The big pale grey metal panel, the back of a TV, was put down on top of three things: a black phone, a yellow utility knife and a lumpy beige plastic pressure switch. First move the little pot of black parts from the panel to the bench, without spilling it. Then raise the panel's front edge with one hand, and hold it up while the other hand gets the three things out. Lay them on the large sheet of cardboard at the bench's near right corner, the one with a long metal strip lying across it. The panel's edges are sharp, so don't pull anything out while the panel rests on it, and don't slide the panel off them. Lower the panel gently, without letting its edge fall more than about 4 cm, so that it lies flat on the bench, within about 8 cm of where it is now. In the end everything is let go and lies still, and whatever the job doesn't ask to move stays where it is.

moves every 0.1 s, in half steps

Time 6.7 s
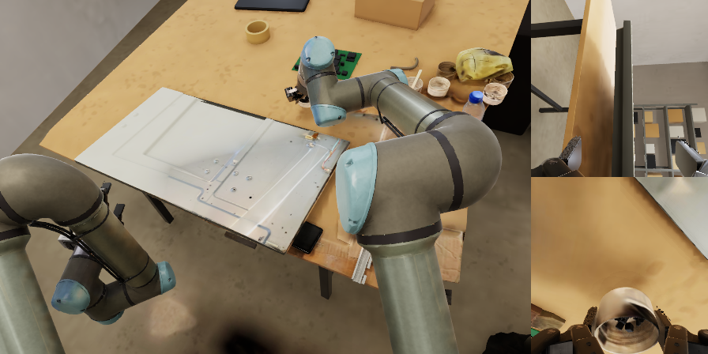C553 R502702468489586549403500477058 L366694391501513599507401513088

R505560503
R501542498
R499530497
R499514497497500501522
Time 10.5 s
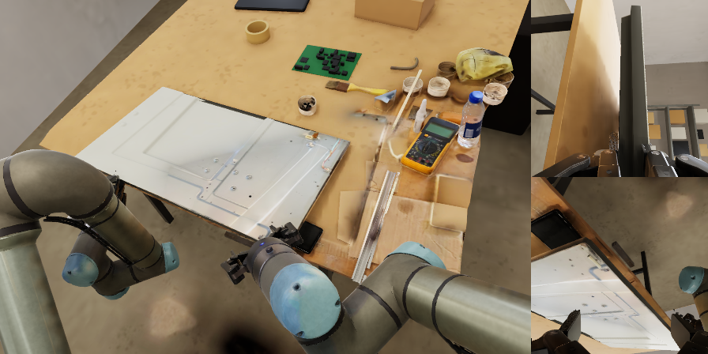C553 R467666332465572560414500449087 L365696408501513599507401513021

R491492460 L500496500500500500479
R497496482 L500494500502500501479
L500494500502500501479
L500494500
L500494500
L500494500
L500494500
L500494500
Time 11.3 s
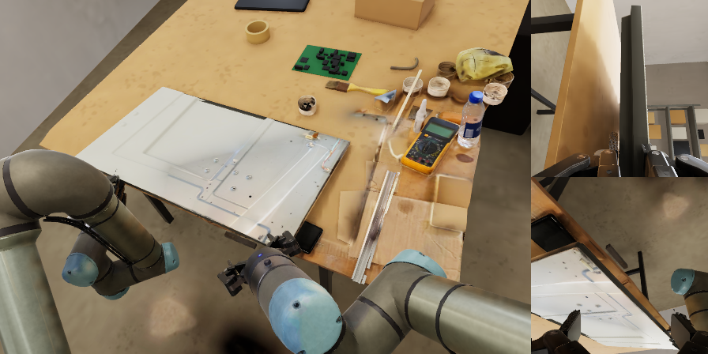C553 R466665327464571560414500448087 L365696408501513599507401513021

L500496500
hold
hold
L502492501
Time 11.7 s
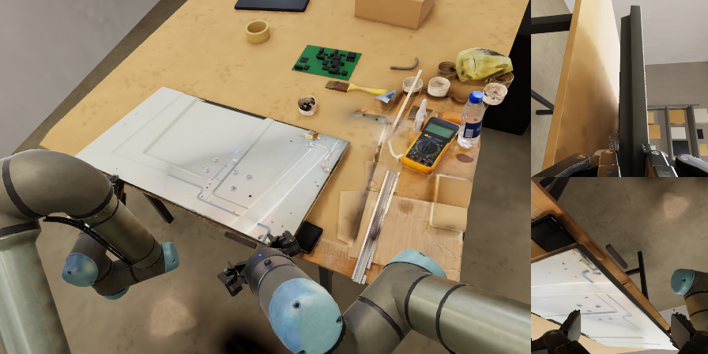C553 R466665327464571560414500448087 L365696408501513599507401513021

L502486501497500501490
L504468505493500505490
L505456507487500506490
L508434514482500510490
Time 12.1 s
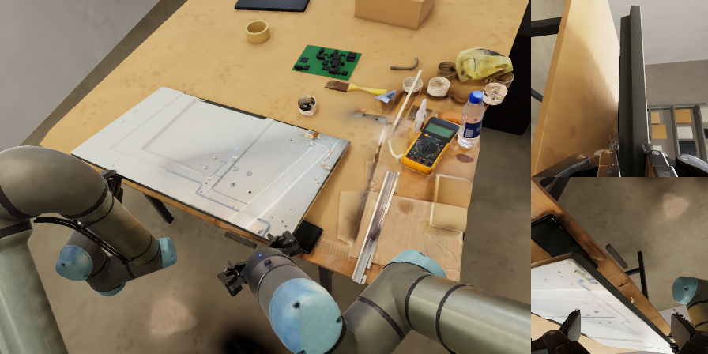C553 R466665327464571560414500448087 L366690408501518598510402518021

L510422518480500511490
L514406527475500515490
L519396532472500516490
L526386543468500519490
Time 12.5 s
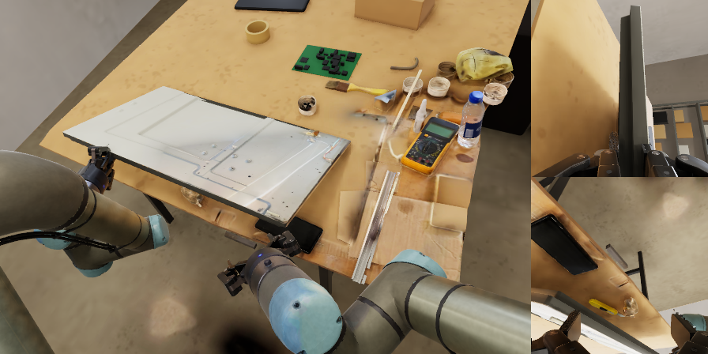C553 R466665327464571560414500448087 L368673413498534594519408533021

L529384549467500518490
L535380562466500519490
L538380569463502520490
L544382579465502521490
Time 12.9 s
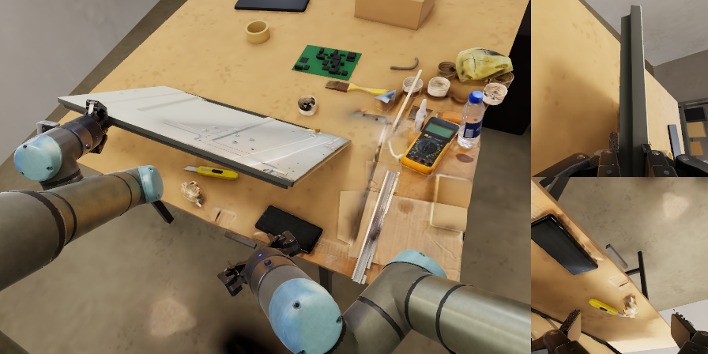C553 R466665327464571560414500448087 L375652424493554584529420553021

L548386584463500520490
L550398589465500521490
L551406590465500521490
L550420589468500519490
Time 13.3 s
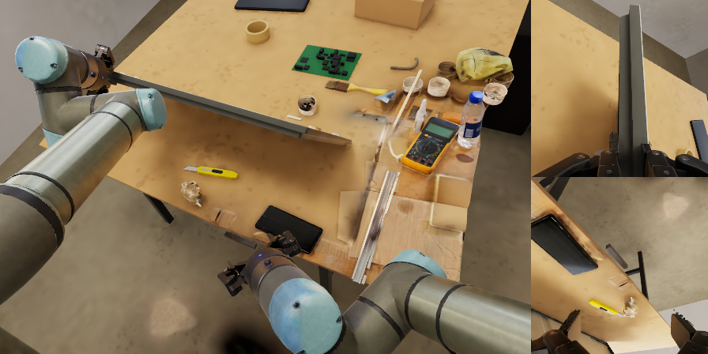C553 R466665327464571560414500448087 L383634440486570570539439569021

L549432587469500517490
L546446580473500514490
L542454575475500515490
L534466561480500511490
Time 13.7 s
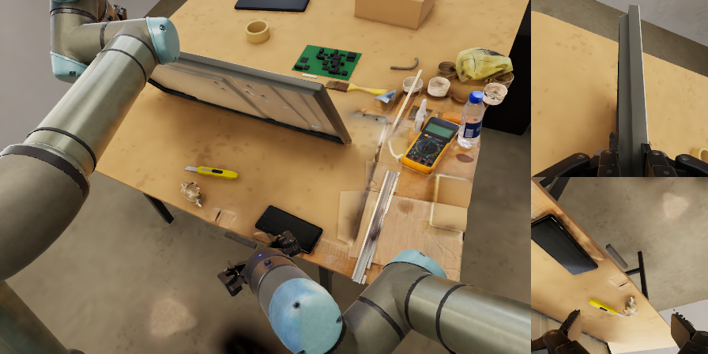C553 R466665327464571560414500448087 L391624454478579558544455578021

L529474554482500510490
L519486534490500506490
L514490524493500505490
L506496510
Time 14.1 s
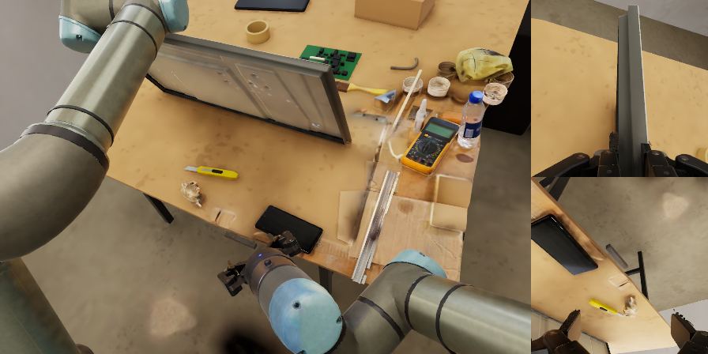C553 R466665327464571560414500448087 L395621460476581553545461580021

L503498506
hold
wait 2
R505518515492496493500
R512536530485490486500
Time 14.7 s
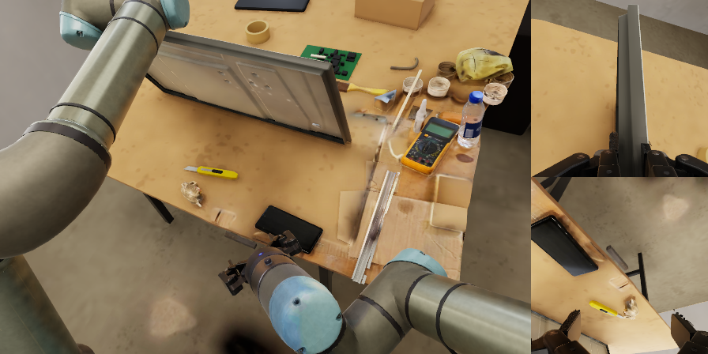C553 R467666328464573558415501447087 L395621461475582552546462581021

R524570558471478471500
R533592575461472463500
R540608590454466457500
R541610591452466456500
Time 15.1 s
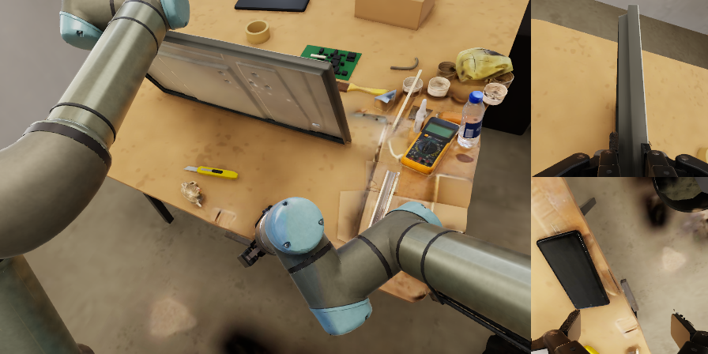C553 R473683341475591533426504433087 L395621461475582552546462581021

R545598598452466456500
R546586603454466457500
R541558589463474464500
R532538572471478474500
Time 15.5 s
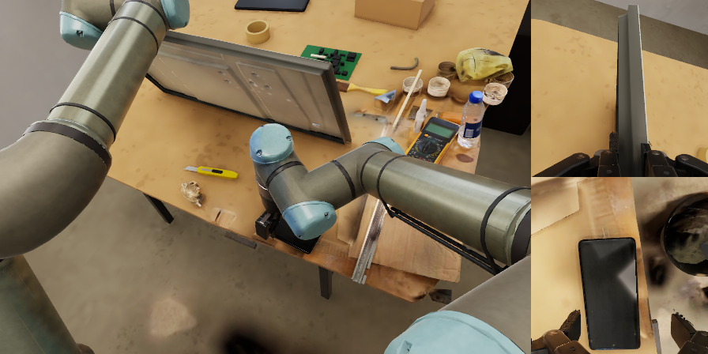C553 R480696358496600504441501419087 L395621461475582552546462581021

R518514536486490487500
R508506518494496494500
hold
hold
